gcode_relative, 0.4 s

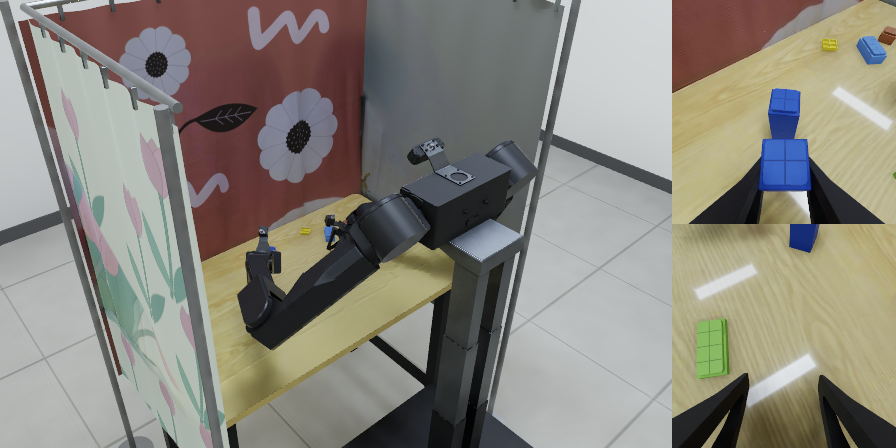R 470 -10 49, 29 61 -74, 90 -43 0, 54. L 522 203 88, 63 -54 -57, -65 -76 1, 31. Camera -789 1011 1269, 64 -52 -56, -64 -77 0

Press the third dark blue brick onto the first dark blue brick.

T1 G91 G1 X44.4 Y-15.5 Z-1.1 A-0.1 B0.1 C-7.0 S55.1
T2 G91 G1 X10.7 Y-20.1 Z23.7 A0.1 B-0.1 C-2.3 S0.0
